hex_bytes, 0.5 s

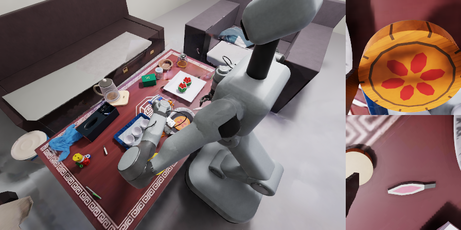R 250 911 696, -21 98 -5, -96 -21 -17, 95. L -90 938 487, -13 99 8, -67 -3 -74, 82. Camera 1035, 0 83 56, 100 0 0

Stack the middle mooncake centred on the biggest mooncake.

7957248178CB7DC8550078A54E180088D7C89FE531
